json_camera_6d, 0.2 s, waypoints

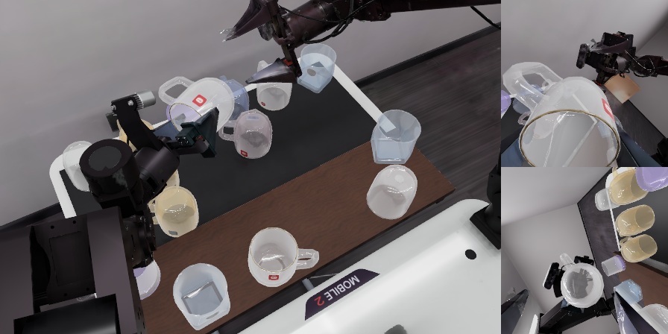R -12 -181 732, -87 49 1, 36 64 68, 87. L -85 -76 682, 48 -70 53, 72 -4 -70, 78. Camera 785, 0 -55 -83
{"right": {"position": [-0.012, -0.181, 0.732], "rotation": [-0.323, -0.595, 0.736, 0.364, 0.640, 0.676], "gripper": 0.087}, "left": {"position": [-0.085, -0.076, 0.682], "rotation": [-0.504, -0.717, -0.481, 0.717, -0.037, -0.696], "gripper": 0.078}}

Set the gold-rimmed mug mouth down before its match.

{"right": {"position": [-0.017, -0.176, 0.723], "rotation": [-0.334, -0.576, 0.746, 0.324, 0.673, 0.665], "gripper": 0.088}, "left": {"position": [-0.079, -0.092, 0.671], "rotation": [-0.487, -0.674, -0.556, 0.710, 0.066, -0.701], "gripper": 0.037}}
